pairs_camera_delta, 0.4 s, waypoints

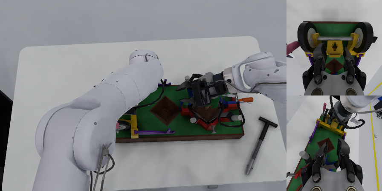R 117 -3 883, -88 23 42, -25 -97 2, 27. L -58 34 974, -26 39 88, -4 -92 39, 50. Camera 1019, 0 -39 -92

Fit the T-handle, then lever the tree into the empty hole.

R: position x=+97 y=+13 z=-26 rotation rx=+6.6 ry=+13.1 rz=-15.3 grip=+9 | L: position x=+11 y=-19 z=-61 rotation rx=-0.9 ry=-0.2 rz=-4.7 grip=+1
